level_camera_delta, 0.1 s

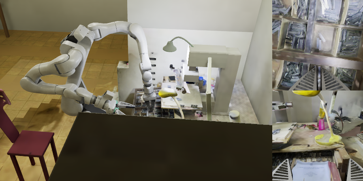R -26 1062 1300, 93 35 -9, -11 2 -99, 119. L 120 1339 1679, 13 99 -2, 99 -13 6, 6. Camera 1217, 0 56 83, 100 0 0

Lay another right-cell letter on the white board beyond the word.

L501503500500500500502
